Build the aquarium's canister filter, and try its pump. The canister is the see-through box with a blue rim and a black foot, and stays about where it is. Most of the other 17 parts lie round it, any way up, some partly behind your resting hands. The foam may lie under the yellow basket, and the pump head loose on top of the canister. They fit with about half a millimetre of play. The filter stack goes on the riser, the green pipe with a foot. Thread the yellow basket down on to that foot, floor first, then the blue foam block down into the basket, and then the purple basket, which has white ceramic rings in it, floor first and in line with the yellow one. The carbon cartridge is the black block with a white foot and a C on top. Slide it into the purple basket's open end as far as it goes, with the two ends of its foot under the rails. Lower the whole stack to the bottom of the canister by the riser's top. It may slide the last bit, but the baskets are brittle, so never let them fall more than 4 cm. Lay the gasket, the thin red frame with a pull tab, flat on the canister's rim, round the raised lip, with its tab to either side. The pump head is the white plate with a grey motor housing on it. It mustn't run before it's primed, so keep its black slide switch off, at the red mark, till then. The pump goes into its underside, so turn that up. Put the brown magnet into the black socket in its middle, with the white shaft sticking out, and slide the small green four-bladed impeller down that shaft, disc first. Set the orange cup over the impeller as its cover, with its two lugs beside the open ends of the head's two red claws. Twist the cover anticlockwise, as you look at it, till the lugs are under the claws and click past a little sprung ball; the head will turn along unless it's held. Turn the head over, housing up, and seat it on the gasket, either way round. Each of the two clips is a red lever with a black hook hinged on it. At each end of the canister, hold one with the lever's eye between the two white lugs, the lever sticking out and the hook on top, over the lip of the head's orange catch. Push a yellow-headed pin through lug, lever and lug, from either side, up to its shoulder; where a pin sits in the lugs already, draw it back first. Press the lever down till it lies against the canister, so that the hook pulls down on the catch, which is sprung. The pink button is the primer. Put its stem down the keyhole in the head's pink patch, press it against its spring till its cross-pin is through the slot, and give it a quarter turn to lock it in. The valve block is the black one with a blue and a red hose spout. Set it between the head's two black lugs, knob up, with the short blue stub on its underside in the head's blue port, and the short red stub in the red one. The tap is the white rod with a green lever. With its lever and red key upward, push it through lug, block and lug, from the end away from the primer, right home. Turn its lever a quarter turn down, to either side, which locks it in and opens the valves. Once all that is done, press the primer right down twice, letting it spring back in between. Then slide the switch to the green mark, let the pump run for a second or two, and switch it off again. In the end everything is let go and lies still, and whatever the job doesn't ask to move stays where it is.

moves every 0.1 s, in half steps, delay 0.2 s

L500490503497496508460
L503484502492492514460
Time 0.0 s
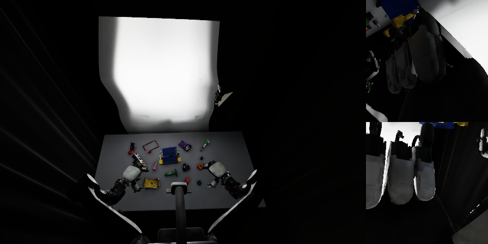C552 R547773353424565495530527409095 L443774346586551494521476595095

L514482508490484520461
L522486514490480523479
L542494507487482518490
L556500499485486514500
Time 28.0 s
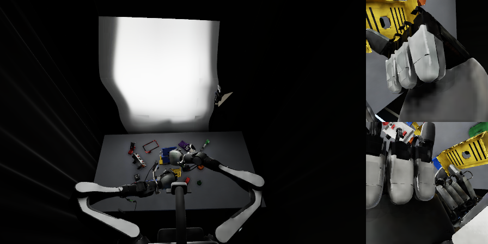C552 R505753376519596523597484484089 L479770351496597526599501511002

hold
L499506504500500497500
L498512506498500496500
L498508506
hold
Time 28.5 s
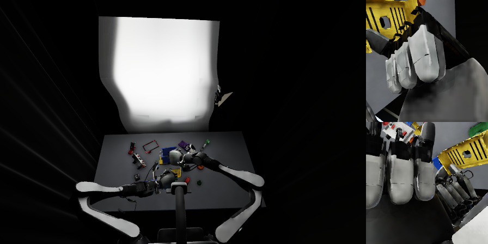C552 R505753376519596523597484484089 L479772352498597524599499511002

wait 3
L502502501
L500506503501498498500
L499512502
L500516500
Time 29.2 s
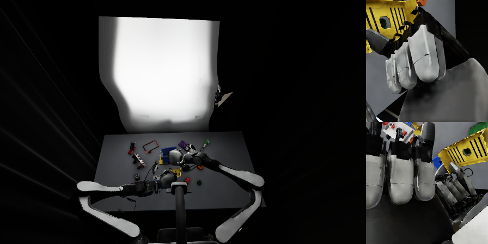C552 R505753376519596523597484484089 L479772352498597525599499511002

L500516500
L500514497
L496514495
L495514494495500504500
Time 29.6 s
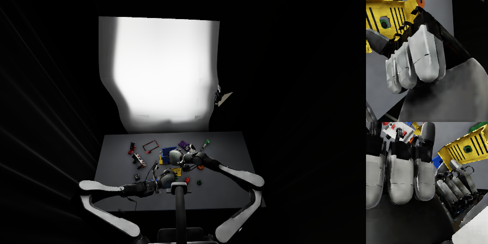C552 R505753376519596523597484484089 L479773353501596528599496511002

L495514494495500504500
L495514494495500504500
L495512494495500504500
L495512494
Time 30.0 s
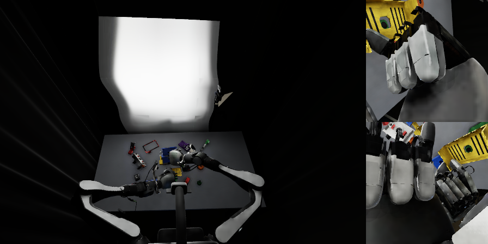C552 R505753376519596523597484484089 L480773353501596528599496511002

L496510495
L495508496
L497506498
L498504499
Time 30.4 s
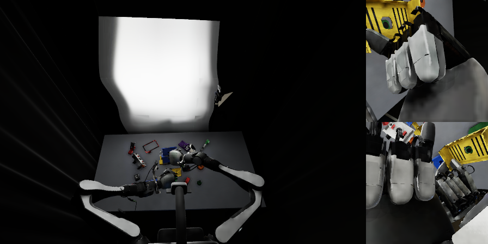C552 R505753376519596523597484484089 L479773353501596527599496511002

L498504499
L498504499
L498504499
L498504499
L498504499
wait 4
L501496498
L500490500502500501500
L500484500
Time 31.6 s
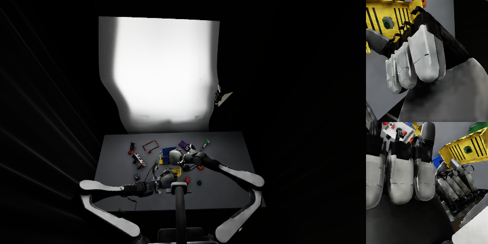C552 R505753376519596523597484484089 L479774353500596526599497511002

L500476500
L500478503
L501480506
L503482510505500496500
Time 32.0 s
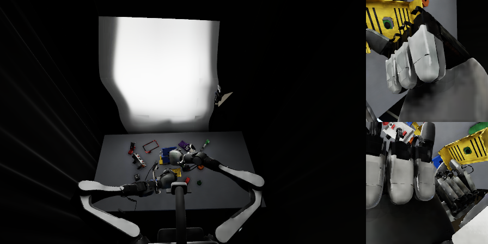C552 R505753376519596523597484484089 L478774352497597524599500511002

L504482508506500495500
L504482508506500495500
L504482508506500495500
L504484508505500496500
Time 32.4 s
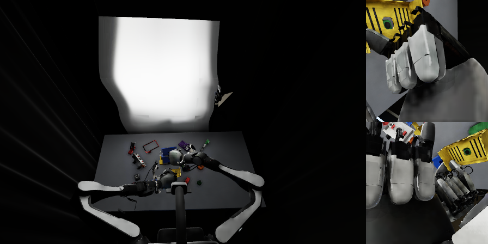C552 R505753376519596523597484484090 L478774352497597524599500512002

L504488505
L504492505
L502494504
L500496503
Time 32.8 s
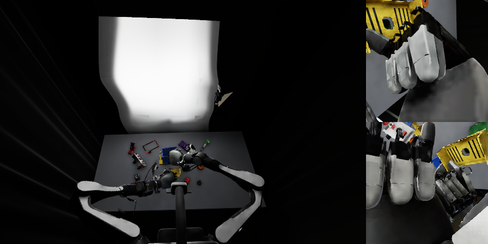C552 R505753376519596523597484484090 L478772353498597525599499512002

hold
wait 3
L503498500499498504500
L506496499498496509500
L510500493493496510500
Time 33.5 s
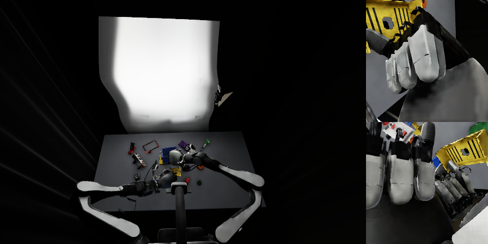C552 R505753376519596523597484484090 L478772353497596526599500512002

L511506488491498508500
L511508488492500504500
L507506490494500501500
L504502495
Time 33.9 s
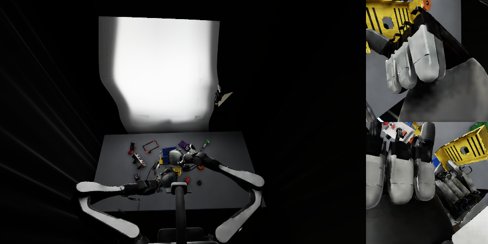C552 R505753376519596523597484484090 L479771353491596525599505514002

L502502497
hold
hold
hold
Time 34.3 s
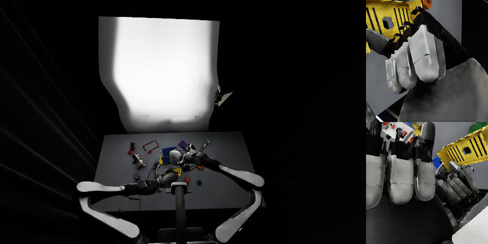C552 R505753376519596523597484484090 L479771353491597523599506514002

hold
hold
hold
hold
